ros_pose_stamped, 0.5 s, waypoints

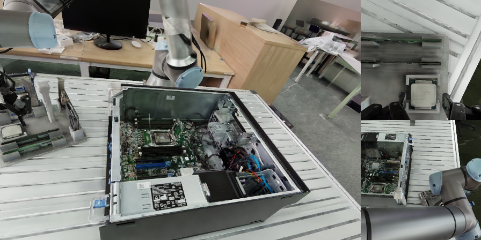R 288 -504 43, 0 0 -100, 40 -92 0, 57. Camera 769 -226 506, -69 34 -63, 25 94 23
pose: {position: {x: 0.2881, y: -0.5039, z: 0.0431}, orientation: {x: -0.979, y: -0.202, z: -0.001, w: 0.000}}
gripper: {position: 0.0566}

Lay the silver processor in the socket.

pose: {position: {x: 0.2876, y: -0.5032, z: 0.0266}, orientation: {x: -0.979, y: -0.202, z: -0.001, w: 0.000}}
gripper: {position: 0.0572}
